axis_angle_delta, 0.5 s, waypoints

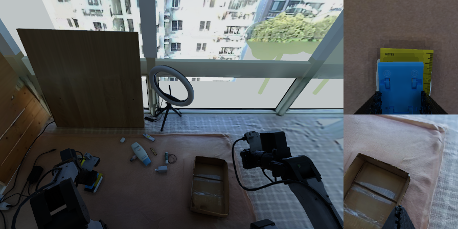R 262 -254 278, 60 15 -78, 22 -98 -2, 2. L 263 434 50, 26 -5 -96, -23 -97 -1, 36. Camera -89 73 902, 68 -4 -73, -3 -100 3

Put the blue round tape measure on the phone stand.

right position: 0.0 0.0 0.0; rotation: -0.20 0.96 -0.17 0.1; gripper: 0.2
left position: -0.1 -0.2 -0.6; rotation: -0.42 0.91 0.00 1.3; gripper: 5.8
